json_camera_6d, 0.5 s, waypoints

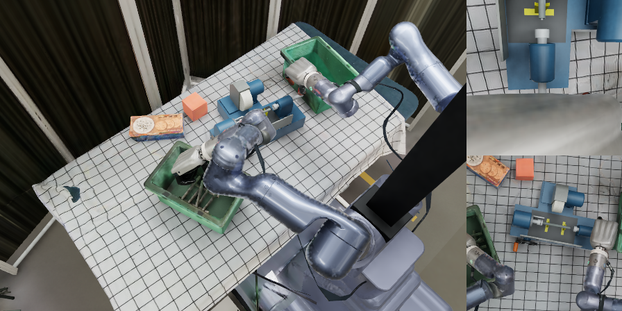R 224 -241 1212, -8 46 89, -49 -79 36, 35, tips -13 92 121, -28 121 144, -27 72 89, -41 85 76, -54 84 63. L -111 71 1054, 24 54 81, -95 -3 30, 23, tips 1 99 112, 18 122 135, 22 85 85, 38 88 75, 62 88 84. Camera 1081, 0 -53 -85
{"right": {"position": [0.224, -0.241, 1.212], "rotation": [-0.869, 0.403, -0.287, -0.488, -0.794, 0.363], "gripper": 0.035, "thumb": [-0.013, 0.092, 0.121], "index": [-0.028, 0.121, 0.144], "middle": [-0.027, 0.072, 0.089], "ring": [-0.041, 0.085, 0.076], "little": [-0.054, 0.084, 0.063]}, "left": {"position": [-0.111, 0.071, 1.054], "rotation": [-0.181, 0.839, -0.512, -0.955, -0.025, 0.296], "gripper": 0.023, "thumb": [0.001, 0.099, 0.112], "index": [0.018, 0.122, 0.135], "middle": [0.022, 0.085, 0.085], "ring": [0.038, 0.088, 0.075], "little": [0.062, 0.088, 0.084]}}

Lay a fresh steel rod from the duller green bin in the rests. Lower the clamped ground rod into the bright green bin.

{"right": {"position": [0.145, -0.197, 1.200], "rotation": [-0.861, 0.369, -0.350, -0.476, -0.827, 0.300], "gripper": 0.031, "thumb": [-0.013, 0.092, 0.121], "index": [-0.028, 0.121, 0.144], "middle": [-0.027, 0.072, 0.089], "ring": [-0.041, 0.085, 0.076], "little": [-0.054, 0.084, 0.063]}, "left": {"position": [-0.111, 0.070, 1.054], "rotation": [-0.181, 0.839, -0.512, -0.955, -0.026, 0.296], "gripper": 0.021, "thumb": [0.001, 0.099, 0.112], "index": [0.018, 0.122, 0.136], "middle": [0.022, 0.085, 0.085], "ring": [0.038, 0.088, 0.075], "little": [0.062, 0.088, 0.084]}}
